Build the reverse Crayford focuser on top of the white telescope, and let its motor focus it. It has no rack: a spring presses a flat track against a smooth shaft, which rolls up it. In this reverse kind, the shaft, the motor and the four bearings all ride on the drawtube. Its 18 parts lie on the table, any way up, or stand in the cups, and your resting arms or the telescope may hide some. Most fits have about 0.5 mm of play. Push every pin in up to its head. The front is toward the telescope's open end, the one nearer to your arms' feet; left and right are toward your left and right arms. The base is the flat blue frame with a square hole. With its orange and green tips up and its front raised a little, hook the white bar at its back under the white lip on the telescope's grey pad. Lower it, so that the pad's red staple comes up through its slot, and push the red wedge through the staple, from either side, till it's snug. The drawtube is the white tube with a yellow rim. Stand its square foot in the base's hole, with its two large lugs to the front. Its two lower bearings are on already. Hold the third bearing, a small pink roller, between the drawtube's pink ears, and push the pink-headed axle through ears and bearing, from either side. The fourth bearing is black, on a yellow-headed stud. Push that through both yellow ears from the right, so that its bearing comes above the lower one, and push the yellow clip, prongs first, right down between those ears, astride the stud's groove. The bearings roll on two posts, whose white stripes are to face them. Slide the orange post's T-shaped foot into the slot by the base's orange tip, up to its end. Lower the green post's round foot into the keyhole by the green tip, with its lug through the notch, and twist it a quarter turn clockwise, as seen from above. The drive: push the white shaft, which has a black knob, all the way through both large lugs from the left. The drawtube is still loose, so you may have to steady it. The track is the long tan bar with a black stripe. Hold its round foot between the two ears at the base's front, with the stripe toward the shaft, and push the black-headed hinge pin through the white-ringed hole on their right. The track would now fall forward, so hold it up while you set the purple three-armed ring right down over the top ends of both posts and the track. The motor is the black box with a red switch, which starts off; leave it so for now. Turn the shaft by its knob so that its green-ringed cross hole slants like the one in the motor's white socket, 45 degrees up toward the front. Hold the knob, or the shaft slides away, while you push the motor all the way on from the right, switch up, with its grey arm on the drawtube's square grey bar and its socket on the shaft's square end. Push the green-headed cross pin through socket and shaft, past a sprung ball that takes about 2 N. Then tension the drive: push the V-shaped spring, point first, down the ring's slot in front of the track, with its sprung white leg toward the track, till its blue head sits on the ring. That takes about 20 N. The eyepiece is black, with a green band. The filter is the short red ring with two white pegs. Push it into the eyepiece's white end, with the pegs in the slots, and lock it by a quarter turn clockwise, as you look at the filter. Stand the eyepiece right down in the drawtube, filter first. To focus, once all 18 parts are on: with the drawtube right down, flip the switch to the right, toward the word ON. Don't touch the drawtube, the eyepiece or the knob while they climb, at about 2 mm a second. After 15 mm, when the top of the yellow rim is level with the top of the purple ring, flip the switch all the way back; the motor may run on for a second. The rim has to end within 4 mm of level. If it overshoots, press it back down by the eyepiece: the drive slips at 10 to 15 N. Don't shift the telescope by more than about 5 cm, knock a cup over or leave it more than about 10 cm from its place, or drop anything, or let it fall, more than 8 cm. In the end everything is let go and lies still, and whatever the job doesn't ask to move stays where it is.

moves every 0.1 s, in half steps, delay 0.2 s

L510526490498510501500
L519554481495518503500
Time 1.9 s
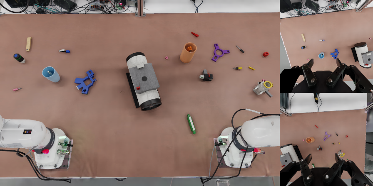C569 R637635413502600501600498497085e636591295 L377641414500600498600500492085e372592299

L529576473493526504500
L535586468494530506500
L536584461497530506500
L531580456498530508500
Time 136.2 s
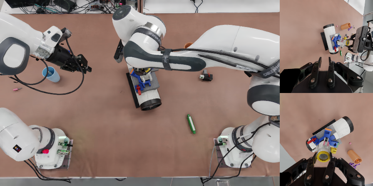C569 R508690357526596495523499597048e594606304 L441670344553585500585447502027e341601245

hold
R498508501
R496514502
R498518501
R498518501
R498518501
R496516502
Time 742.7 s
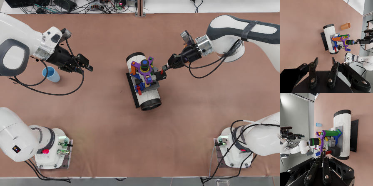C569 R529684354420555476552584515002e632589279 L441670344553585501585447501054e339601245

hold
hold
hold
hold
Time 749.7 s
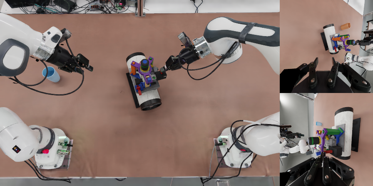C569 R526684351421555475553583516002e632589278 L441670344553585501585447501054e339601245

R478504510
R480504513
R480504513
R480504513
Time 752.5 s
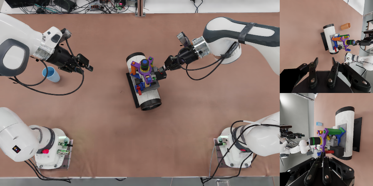C569 R525683352420555475553584515002e632589278 L441670344553585501585447501054e339601245

R513494500
R515496499
R514496497
R512496498
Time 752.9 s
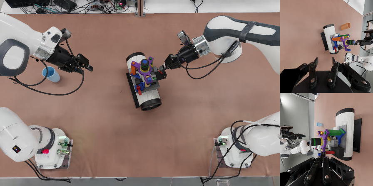C569 R525682352420554475552584515002e632589279 L441670344553585501585447501054e339601245

R508498498
R505496497
R504498498
R504498498
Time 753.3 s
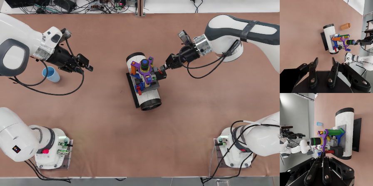C569 R526682352420554474552584515002e632589279 L441670344553585501585447501054e339601245

hold
hold
hold
hold
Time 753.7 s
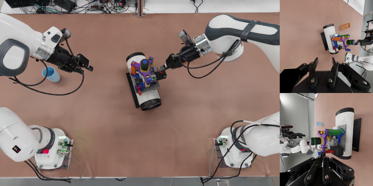C569 R526682352420555474552584515002e632589278 L441670344553585501585447501054e339601245

hold
R501502497
R501502497
R509486500
R517468502
R527432508503504489498
R533400514505508479498
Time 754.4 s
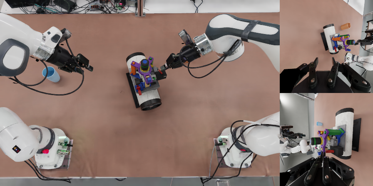C569 R527681352421555474553584515002e633589276 L441670344553585501585447501054e339601245

R527374520506512469498
R517360518508514464498
R493370517510516459498
R474386519509516457498
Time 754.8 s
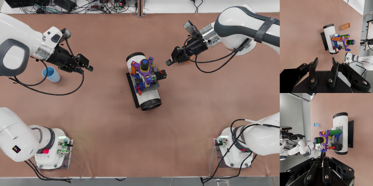C569 R533666354429567478566574514002e636589269 L441670344553585501585447501054e339601245

R450412520507516458498
R431432523504514457498
R415460527504514457498
R401480531501512456498
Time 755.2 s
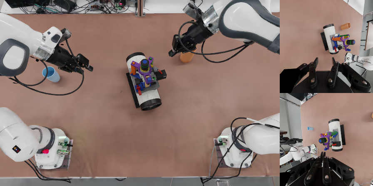C569 R531650354447584490583554510002e636590264 L441670344553585501585447501054e339601245

R391510534500512457498
R386530534499512460498
R393554533498510462498
R404566529495510466498
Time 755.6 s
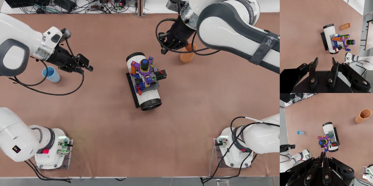C569 R522649354467595498594533504002e629589270 L441670344553585501585447501054e339601245

R420564525495506473498
R434560517494504480498
R445552511494502485498
R453546505496502488498
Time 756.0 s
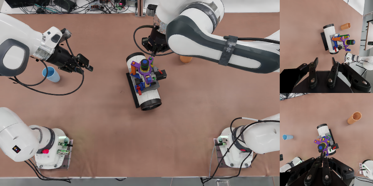C569 R513659357489599502599512497002e620591286 L441670344553585501585447501054e339601245

R457538500495500491498
R459534499496498493498
R461530498494498494498
R461528498495498496498
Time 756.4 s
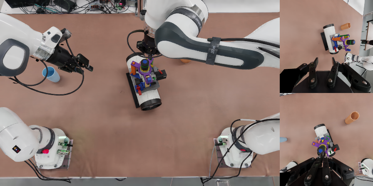C569 R511664358495600502600505494002e616593292 L441670344553585501585447501054e339601245

R461530498495498496498
R462530497495498496498
R462530497495496496498
R462526497495496498498
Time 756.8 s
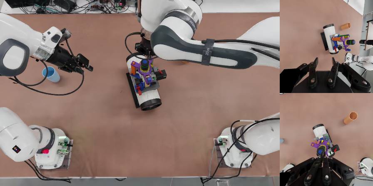C569 R510667358499600503600501492002e614594294 L441670344553585501585447501054e339601245

R464520497494496501498
R467516497494496501498
R469514496494496501498
R469512496494496501498
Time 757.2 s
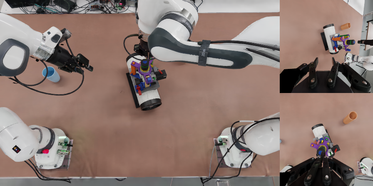C569 R510668359501600503600499492002e613594296 L441670344553585501585447501054e339601245

R469514496494494501498
R471514497496496500498
R479512500
R488506504
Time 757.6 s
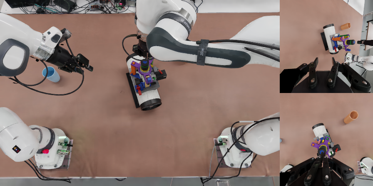C569 R508669358501600502600499493002e612595297 L441670344553585501585447501054e339601245

R497500504
R504496503
R506494499
R505496497
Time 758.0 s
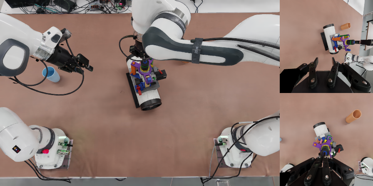C569 R505671359501600500600499494002e610597300 L441670344553585501585447501054e339601245

R507496496
R507498496
R508498498
R508498498
R508498498
R508500498
R505502497
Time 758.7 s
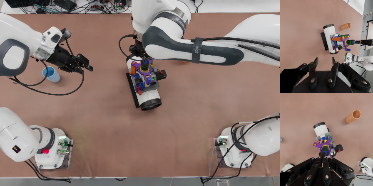C569 R505670358501600500600499494002e610597300 L441670344553585501585447501054e339601245

R505504497
R502504499
hold
hold
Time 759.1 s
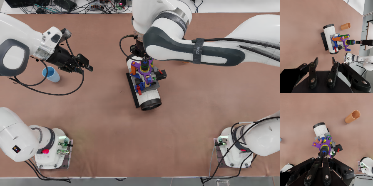C569 R506670358501600501600499494002e610596299 L441670344553585501585447501054e339601245

hold
hold
hold
hold
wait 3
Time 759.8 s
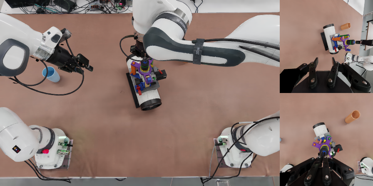C569 R506670358501600501600499494002e610596299 L441670344553585501585447501054e339601245

hold
R500504500
R500506500
R500508500499500503498
R500510500
R502510499
R504508498
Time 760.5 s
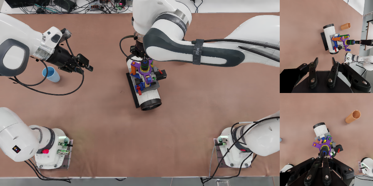C569 R505671358500600501600500494002e610596299 L441670344553585501585447501054e339601245

R503508496
R503508496497500499498
R504510495
R504510495
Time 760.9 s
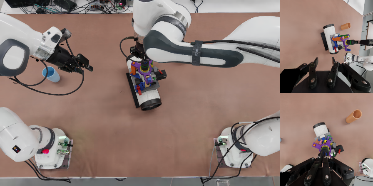C569 R505673358500600501600500494002e610596299 L441670344553585501585447501054e339601245

R504514495
R506518494495500498498
R506522494
R506526494494500497498
R507530492494500497498
R507534492494500497498
R507534492494500497498
R507534492494500497498
R507534492494500497498
R507534492494500497498
R507532492494500497498
R507532492494500497498
R507532492494500497498
R507532492494500497498
R507532492494500497498
R507532492494500497498
R507532492494500497498
R507532492494500497498
R507532492494500497498
R507532492494500497498
R507532492494500497498
R507532492494500497498
R507532492494500497498
R507536492494498497498
R509538491493498495498
R509540491493498495498
R509542491493498495498
R510544490493498495498
R510546488493498495498
R510548488492498493498
R510550488492498493498
R510550488492498493498
R510546488493500495498
R509542491493500495498
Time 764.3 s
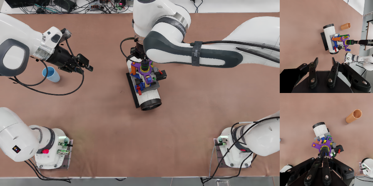C569 R506674358501600501600499494002e610596299 L441670344553585501585447501054e339601245

R509538491493500495498
R508536489493500495498
R508536489493500495498
R508536489493500495498
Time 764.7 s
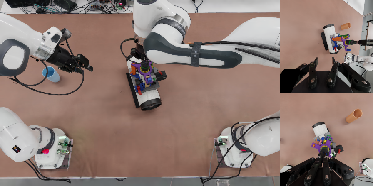C569 R506675358501600501600499493002e610596299 L441670344553585501585447501054e339601245

R508536489493500495498
R508536489493500495498
R508536489493500495498
R508536489493500495498
R508536489493500495498
R508536489493500495498
R508536489493500495498
R508536489493500495498
R508536489493500495498
R508536489493500495498
R508538489493500495498
R508540489492498493498
R508540489490498494498
R510542488490498494498
R510542488490498494498
R510542488490498494498
R510542488490498494498
R510542488490498494498
R510542488490498494498
R509542486490498494498
R509542486490498494498
R507542487490498494498
R507542487490498494498
R507542487490498494498
R507542487490498494498
R507542487490498494498
R507542487490498494498
R507542487490498494498
R507542487490498494498
R507542487490498494498
R507542487490498494498
R500500500500500500498
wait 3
R500486500
R500472500
R509456500499498503498
R516442500499496507498
R543436500496488518514
R566438496491480530500
R566454496494482526500
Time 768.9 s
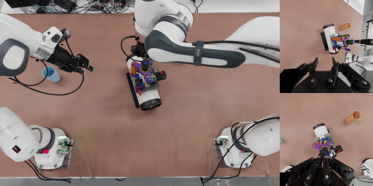C569 R507669359497600502600503494002e613594296 L441670344553585501585447501054e339601245

R585478498496482527508
R588498491497482529505
R578510488497482529505
R584520491497482529520
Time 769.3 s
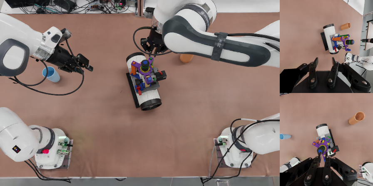C569 R515664361485599498599515502019e620591288 L441670344553585501585447501054e339601245

R586526490496482531520
R581528491496482531520
R580530493496482531527
R573528493498482530519
